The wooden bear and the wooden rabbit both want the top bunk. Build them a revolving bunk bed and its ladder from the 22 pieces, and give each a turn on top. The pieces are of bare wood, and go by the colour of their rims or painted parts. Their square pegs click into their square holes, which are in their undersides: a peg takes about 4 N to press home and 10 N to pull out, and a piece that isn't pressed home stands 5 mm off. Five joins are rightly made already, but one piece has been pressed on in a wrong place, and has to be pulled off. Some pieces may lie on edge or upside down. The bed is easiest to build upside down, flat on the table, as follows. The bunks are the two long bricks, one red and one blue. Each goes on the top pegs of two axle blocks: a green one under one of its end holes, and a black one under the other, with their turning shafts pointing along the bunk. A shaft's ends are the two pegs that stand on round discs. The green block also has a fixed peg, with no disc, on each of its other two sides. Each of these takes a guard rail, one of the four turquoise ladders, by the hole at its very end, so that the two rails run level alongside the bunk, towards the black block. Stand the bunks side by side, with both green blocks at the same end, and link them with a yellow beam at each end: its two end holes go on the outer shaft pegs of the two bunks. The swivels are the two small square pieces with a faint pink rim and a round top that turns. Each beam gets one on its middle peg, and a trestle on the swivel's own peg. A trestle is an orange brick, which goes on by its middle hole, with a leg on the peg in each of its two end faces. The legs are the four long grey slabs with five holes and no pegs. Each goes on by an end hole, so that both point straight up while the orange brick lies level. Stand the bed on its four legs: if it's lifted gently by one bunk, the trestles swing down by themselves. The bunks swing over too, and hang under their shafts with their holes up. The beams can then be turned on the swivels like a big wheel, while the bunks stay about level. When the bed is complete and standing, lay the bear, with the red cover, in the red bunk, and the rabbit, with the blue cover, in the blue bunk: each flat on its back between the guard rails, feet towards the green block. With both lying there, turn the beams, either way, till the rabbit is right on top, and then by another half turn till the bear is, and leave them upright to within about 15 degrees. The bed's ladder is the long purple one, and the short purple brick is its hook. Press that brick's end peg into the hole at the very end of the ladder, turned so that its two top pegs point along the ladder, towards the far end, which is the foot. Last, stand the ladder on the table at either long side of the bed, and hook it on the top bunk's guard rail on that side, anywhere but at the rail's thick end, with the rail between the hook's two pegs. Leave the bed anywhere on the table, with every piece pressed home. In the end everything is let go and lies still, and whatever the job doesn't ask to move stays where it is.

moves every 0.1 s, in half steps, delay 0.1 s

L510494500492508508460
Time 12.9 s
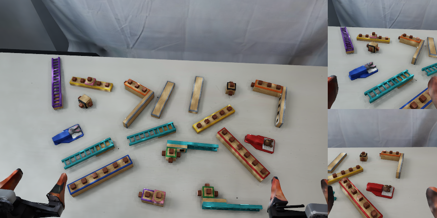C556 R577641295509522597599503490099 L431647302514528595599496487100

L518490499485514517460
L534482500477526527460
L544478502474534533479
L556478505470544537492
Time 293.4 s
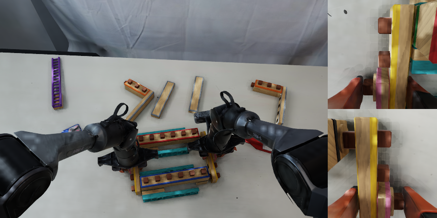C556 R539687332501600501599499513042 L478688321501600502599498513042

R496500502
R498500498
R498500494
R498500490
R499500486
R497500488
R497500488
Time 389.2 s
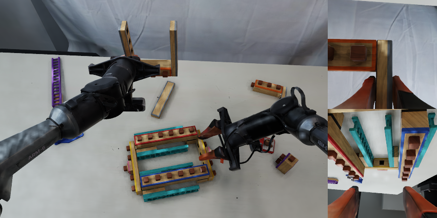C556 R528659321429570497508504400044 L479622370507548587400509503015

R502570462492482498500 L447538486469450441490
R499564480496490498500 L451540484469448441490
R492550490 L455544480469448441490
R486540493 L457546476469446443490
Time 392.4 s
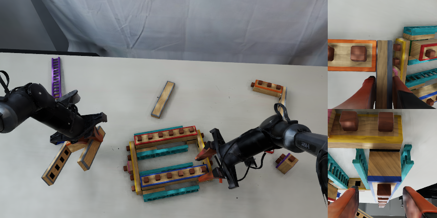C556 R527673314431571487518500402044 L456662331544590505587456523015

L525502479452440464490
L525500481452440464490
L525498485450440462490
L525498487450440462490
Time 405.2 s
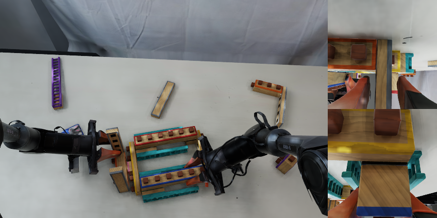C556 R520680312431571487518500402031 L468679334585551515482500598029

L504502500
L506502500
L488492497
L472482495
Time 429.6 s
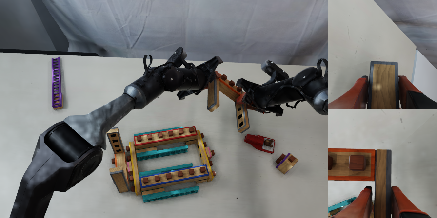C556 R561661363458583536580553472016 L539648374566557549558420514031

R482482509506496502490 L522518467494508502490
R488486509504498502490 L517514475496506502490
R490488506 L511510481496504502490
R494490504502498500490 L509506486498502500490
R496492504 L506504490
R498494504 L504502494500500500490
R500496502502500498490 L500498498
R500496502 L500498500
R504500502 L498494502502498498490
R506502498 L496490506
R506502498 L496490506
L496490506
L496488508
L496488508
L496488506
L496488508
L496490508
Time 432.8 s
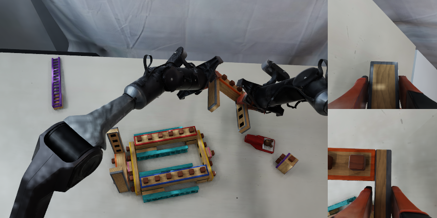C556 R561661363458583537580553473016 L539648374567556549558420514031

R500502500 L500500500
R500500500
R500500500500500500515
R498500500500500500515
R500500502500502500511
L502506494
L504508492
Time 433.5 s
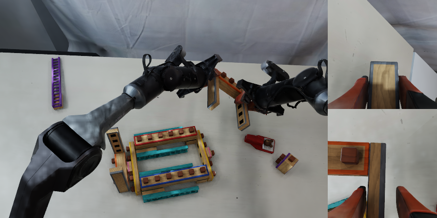C556 R561661362458583537581552474029 L539647375567555550557419514031

L504508492
R506484494 L504508492
R513468487 L504508492
R516444465502498494500 L502508494
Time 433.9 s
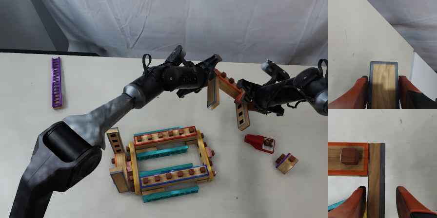C556 R561660362458583537581553473029 L539647375567555550557419514031

R521426445503494488500 L502506496
R514420413509488476500 L502506496
R509420391512484465500 L502504496
R508430377516482457500
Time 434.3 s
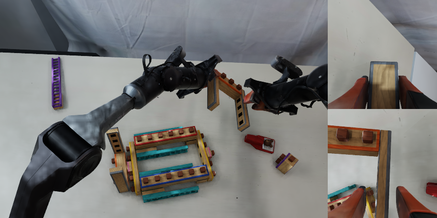C556 R564648353464585539586546478029 L539647375566556550557419514031

R506438374518482453500
R511454387518484457500 L496492494486496495490
R516464403518488461500 L492480490473492489490
R519474429517492469500 L483474483457484482490
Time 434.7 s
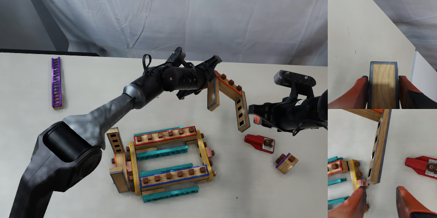C556 R564638332481588544597525492029 L539648374567557548556419518031

R518480447517494475500 L475466481449480476490
R513488473511496485500 L469480477441474475490
R508492492508500494500 L469498473435472473490
R504494504506500498500 L473530469433472473490
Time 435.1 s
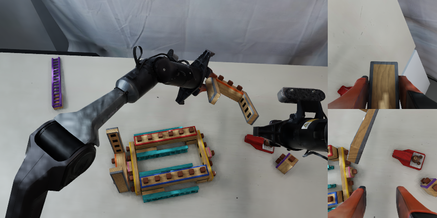C556 R566635322490587548599513498029 L535645369569563537541425552031

R502496506 L472556467433472473490
R502496506 L473568471441474477490
R502494506 L475568477451474480490
R502494506 L477554485463478486490
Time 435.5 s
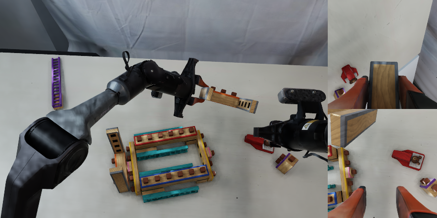C556 R566635322490586549599513498029 L531654364571565526524442578031

R502496504 L480544493473480489490
L486522503486486493490
L490506506496492496490
L494496508
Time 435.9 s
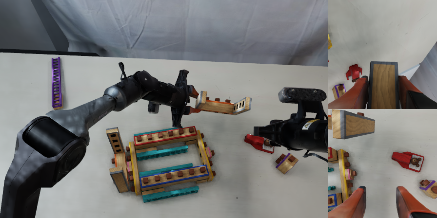C556 R567635323490586550599513498029 L528662361572565523514454588031

L494496506
L496496506
L496496506
L496496506
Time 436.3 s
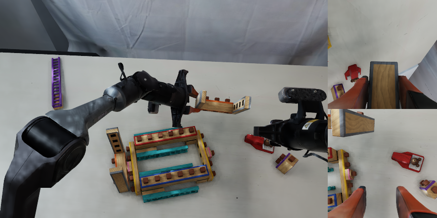C556 R567635323490586550599513498029 L528662362572565523513454588031

L496498504
hold
hold
hold
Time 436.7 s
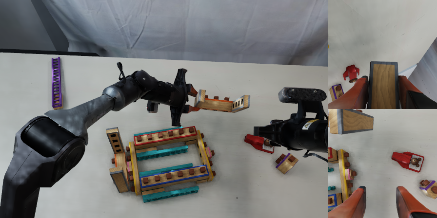C556 R567635323490586550599513498029 L528661362572565524512453588031

hold
R496474504504486492528
R494446508507474482528
R491428512511456471515
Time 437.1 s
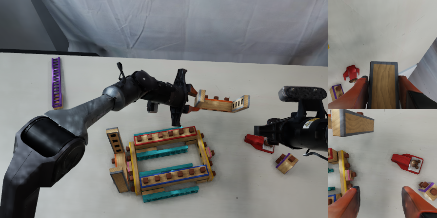C556 R567632324490585552599511501048 L528661362572565524512454588031

R488426511510444465500
R487444515508436462500
R485462519506434460500
R481488525502432460500
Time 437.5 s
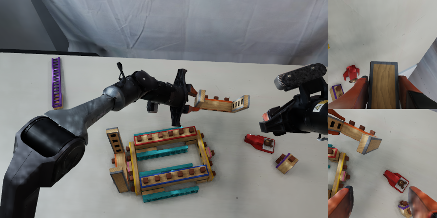C556 R565619327490581557595490531056 L528661362572565524512454588031

R477504529500432462500
R476520535500432464500
R472530539500432466500
R472542541501434468500
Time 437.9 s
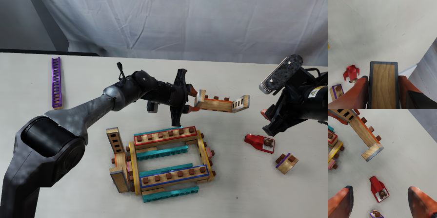C556 R562619333487583554567467566056 L528661362572565524512454588031

R472546545503436472500
R474546543505444476500
R476542539505450480500
R480538533503460484500
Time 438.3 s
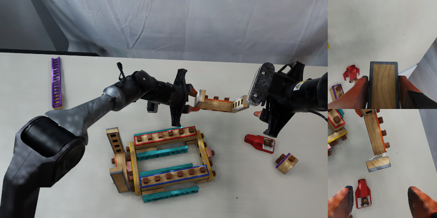C556 R559625339483584551538457582056 L528661362572565524512454588031

R481538527501466488500
R483534523502474492500
R485532519502478494500
R487532517500486498500
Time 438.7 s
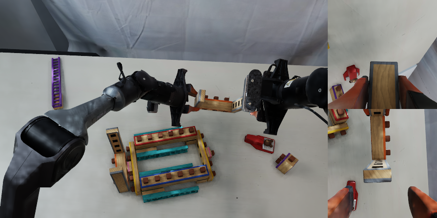C556 R557630343481584551516452586056 L528661362572565524512454588031

R487536513496492500500
R488532507494498502500
R490524500494500502500
R492518498494500504500
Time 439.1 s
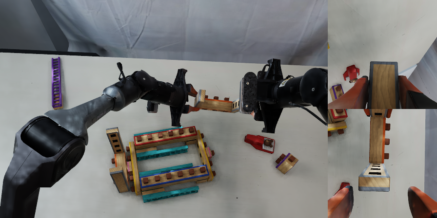C556 R556632345480584551512451586056 L528661362572565524512454588031

R494518498494500504500
R496518498494502504500
R494518498494502504500
R496514498494502502500
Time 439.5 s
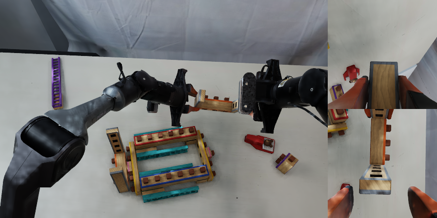C556 R556633345479584550512452587056 L528661362572565524512454588031

R498508498
R498504498
hold
hold
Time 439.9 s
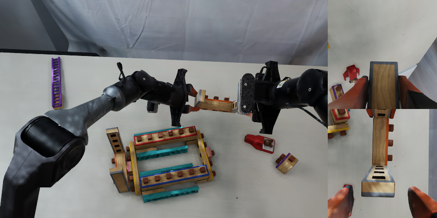C556 R556634345479585549513453587056 L528661362572565524512454588031

hold
hold
R496516504
R492530508500500502500
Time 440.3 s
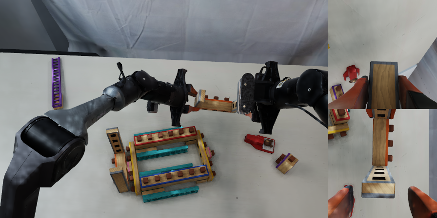C556 R555635345479585548513453587056 L528661362572565524512454588031

R491536512
R495524512502502502500
R495516514
R497512514
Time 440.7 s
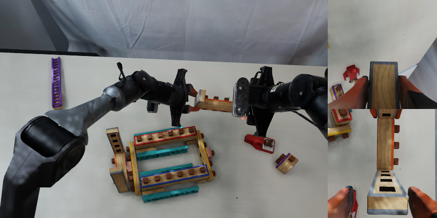C556 R554640346479585547514455588056 L528661362572565524512454588031

R497512514
R497514512
R497512512
R497510512
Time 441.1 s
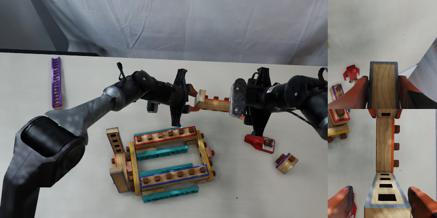C556 R553642348479585548515455588056 L528661362572565524512454588031

R499508512
R498506508
R500502506
R500498504
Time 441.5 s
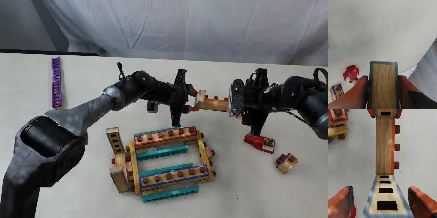C556 R553644349479585548515455588056 L528661362572565524512454588031

R500496502
R500496502502498500460
R500496502502498500460
R500496502502498500460
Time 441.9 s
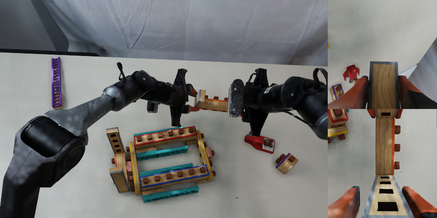C556 R553644349478585548515454588031 L528661362572565524513453587031

R500496502502498500469
R500498502502498500469
R500498500502498500469
hold
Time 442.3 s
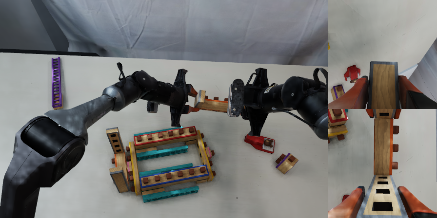C556 R553644349478585548515454588031 L528661362572565524513453587031

hold
hold
hold
R500500500
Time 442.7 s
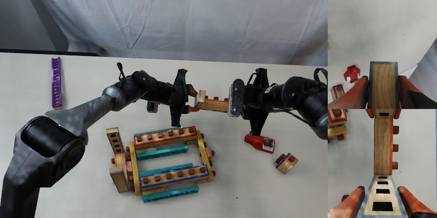C556 R553644349478585548515454588031 L528661362572565524513453587031

R498502498498500502490 L500500500
L500500498498500500515
L500500500498500500515
L500502500500500500512
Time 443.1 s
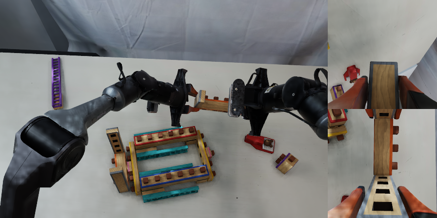C556 R553644349477585548514454588031 L528661362573564524511454588044

L500504498
L500506498
L498506498
L486494495
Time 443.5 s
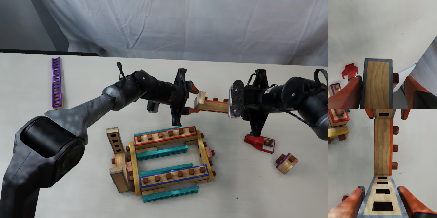C556 R553644349477585548514454588031 L528660362573564524511454588045

L471482489
L451464480510510508500
R500498504 L437452475521518513500
R498492498498506502490 L430450469535532522500
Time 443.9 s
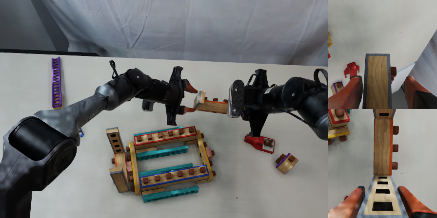C556 R553644348477585547515455588031 L523656361572564526513451586045

R496484492494512506490 L430458463543542530500
R493478484490520510490 L432470457548548536500
R493474478488526511490 L432478457550548538500
R493468474487532513490 L434484457550548540500
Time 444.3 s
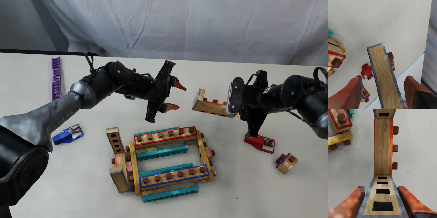C556 R551644346477587543526463589031 L511646355568568527541434563045

R495466470485536513490 L434486459548550540500
R497470468485540513490 L438490463546550542500
R498476466485542513490 L440494465546552542500
R501482468484544511490 L446500468544552540500
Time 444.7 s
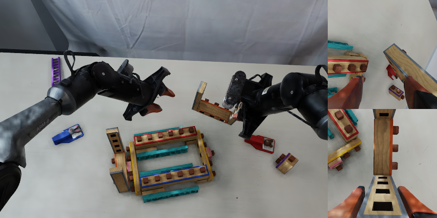C556 R550641342479590539545474585031 L502642350562573529565431533045

R503486468484546511490 L453504470542554540500
R503492468486546509490 L461510474540556540500
R505498470488546509490 L467514478540558540500
R507510468488546507490 L477520483538560538500
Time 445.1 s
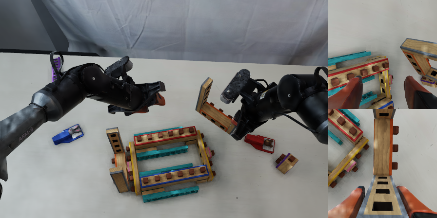C556 R549640336483592535570487570031 L495641345555578530583445490045

R508522466486546507490 L487524487536562536500
R508534464486546507490 L500532490534564534500
R510540463488546505490 L512538491532566535500
R510546465490544504490 L530550495530568533500
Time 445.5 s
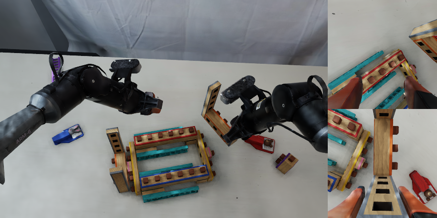C556 R549644331486595530585496552031 L494643344552580529582462456045

R509550470494544504490 L542556500527570529500
R507548476496538504490 L560566503525572525500
R507546478498532502490 L570576503523572523500
R505538482502526500490 L576582498521568519500
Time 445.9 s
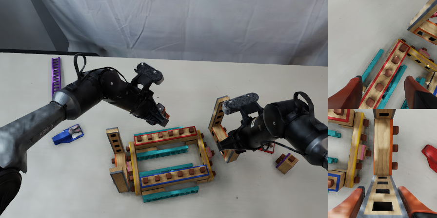C556 R550654324491597524595502530031 L500651344550584522562483423045

R505534484502522500490 L578584496517566515500
R502526490504514500490 L568572495515554511500
R498522494504508500490 L558562495512546507500
R494518498506504498490 L544552492508534506500
